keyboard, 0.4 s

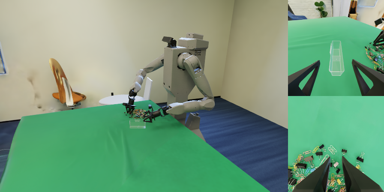R -158 849 1810, -21 94 -26, -74 2 67, 32. L 5 783 1553, -93 38 1, 0 -1 100, 89. Camera 879, 0 34 94, 100 0 0

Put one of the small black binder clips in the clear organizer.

R> a4 r3 x1
